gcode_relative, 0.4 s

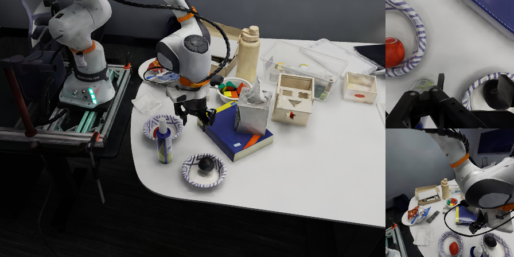R 422 -232 136, -2 11 -99, 96 -29 -5, 69. Camera 505 -1120 969, -7 72 -69, 99 10 0

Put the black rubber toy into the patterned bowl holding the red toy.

G91 G1 X22.0 Y-39.9 Z-0.9 A1.9 B0.8 C-2.4 S68.9
